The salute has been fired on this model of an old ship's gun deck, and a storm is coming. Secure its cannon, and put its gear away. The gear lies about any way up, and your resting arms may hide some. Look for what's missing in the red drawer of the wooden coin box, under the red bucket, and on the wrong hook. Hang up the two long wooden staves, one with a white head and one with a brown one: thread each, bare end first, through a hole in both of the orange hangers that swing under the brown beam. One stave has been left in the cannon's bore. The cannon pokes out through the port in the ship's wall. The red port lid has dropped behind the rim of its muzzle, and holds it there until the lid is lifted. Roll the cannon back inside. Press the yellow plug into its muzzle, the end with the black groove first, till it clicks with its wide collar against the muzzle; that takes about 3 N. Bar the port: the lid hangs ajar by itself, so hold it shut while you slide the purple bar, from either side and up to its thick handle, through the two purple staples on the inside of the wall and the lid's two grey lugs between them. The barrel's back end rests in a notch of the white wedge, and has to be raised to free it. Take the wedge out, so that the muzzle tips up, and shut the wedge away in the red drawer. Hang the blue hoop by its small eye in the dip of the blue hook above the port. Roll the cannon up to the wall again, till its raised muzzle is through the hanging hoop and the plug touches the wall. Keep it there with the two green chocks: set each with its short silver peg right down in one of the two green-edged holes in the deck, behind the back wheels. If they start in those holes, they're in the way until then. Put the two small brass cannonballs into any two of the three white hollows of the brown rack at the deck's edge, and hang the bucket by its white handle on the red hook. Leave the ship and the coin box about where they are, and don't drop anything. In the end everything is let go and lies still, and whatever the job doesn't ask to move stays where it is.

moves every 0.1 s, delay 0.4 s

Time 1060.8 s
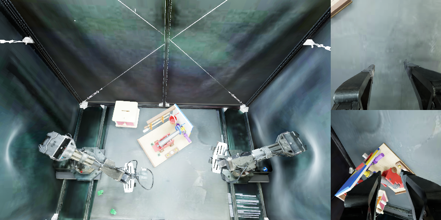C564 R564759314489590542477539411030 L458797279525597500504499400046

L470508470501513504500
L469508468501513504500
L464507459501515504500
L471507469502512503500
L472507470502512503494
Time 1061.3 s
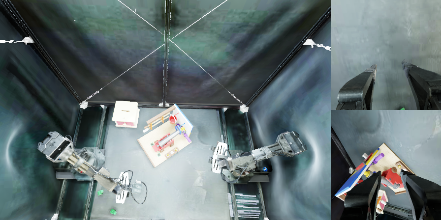C564 R564759314489590542477539411030 L451797268524597497493499400039

L472506467502513503494
L469505461501515503500
L473505468501513503500
L476505473501511503500
L478506477501510503500
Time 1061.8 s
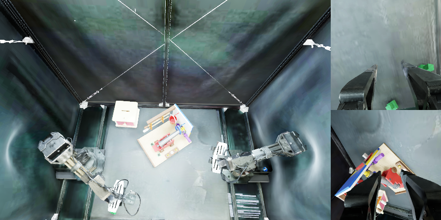C564 R564759314489590542477539411030 L443798256521598495479499402034

L477505477501510502500
L478505479501509502500
L480505482502509502500
L482505485502507502500
L483505487502507502500
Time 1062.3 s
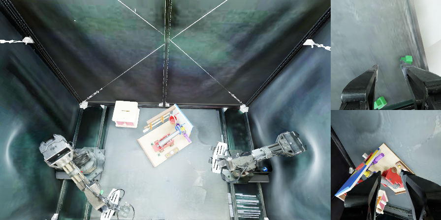C564 R564759314489590542477539411030 L437798246519598492468498405034

L483505488501507502500
L482505488501507502500
L483505487501507502500
L484505489502506502500
L485505492502506501500
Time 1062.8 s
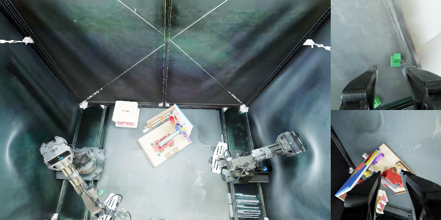C564 R564759314489590542477539411030 L434798241518598491463498407034

L486505495502505501500
L487505495501505501500
L487505496501504502500
L487505496501504502500
L489505497502503501500
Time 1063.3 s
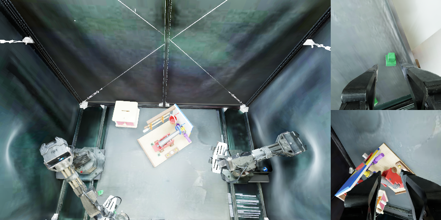C564 R564759314489590542477539411030 L433798239518598491461498408034

L492504499501503501500
L496503501
L499502502
L500502503
L500502502
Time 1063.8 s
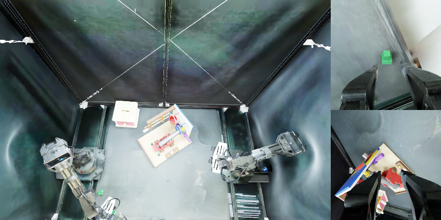C564 R564759314489590542477539411030 L430798237517598490458498409034

hold
hold
hold
L504514500
L507528501
